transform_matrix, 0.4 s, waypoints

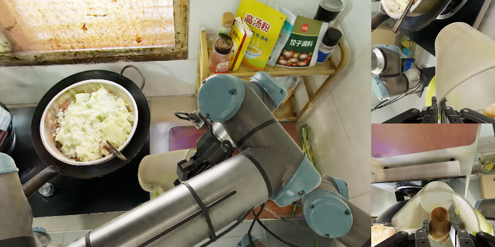R 307 -90 236, 25 92 -29, -97 25 -1, 34. L 282 -23 286, -41 58 -71, 32 -64 -70, 6. Camera 134 -28 911, 45 -2 -90, -5 -100 0
right matrix: -0.070 -0.967 0.245 0.307 -0.284 0.255 0.924 -0.090 -0.956 -0.005 -0.293 0.236; gripper: 0.034
left matrix: 0.856 0.318 -0.407 0.282 0.511 -0.637 0.578 -0.023 -0.076 -0.703 -0.707 0.286; gripper: 0.006

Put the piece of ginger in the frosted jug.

right matrix: -0.068 -0.967 0.245 0.314 -0.283 0.254 0.925 -0.060 -0.957 -0.006 -0.291 0.221; gripper: 0.000
left matrix: 0.853 0.326 -0.408 0.282 0.517 -0.640 0.569 -0.023 -0.076 -0.696 -0.714 0.285; gripper: 0.000
